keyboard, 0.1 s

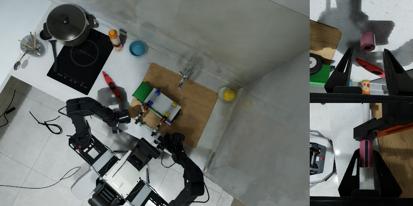R 25 1401 13, -57 69 44, 61 0 79, 18. L -224 1413 158, 1 94 34, -100 0 3, 41. Camera 1458, 1 99 16, 100 -1 0

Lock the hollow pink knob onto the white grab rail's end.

R> x18 L> f4 w1 x1
